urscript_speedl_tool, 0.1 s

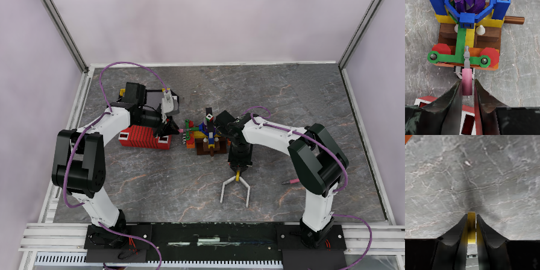R 101 926 395, 6 100 6, 98 -5 -20, 9. L -117 850 520, 85 52 13, 16 -1 -99, 11. Camera 956, -3 86 50, 100 3 0

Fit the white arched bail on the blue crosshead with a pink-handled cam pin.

speedl(in_tool([0.100, -0.041, -0.229, 0.12, 0.37, -0.21]), a=5) # right
rq_move(255) # right
speedl(in_tool([0.000, 0.000, 0.000, 0.00, 0.00, 0.00]), a=5) # left
rq_move(255) # left
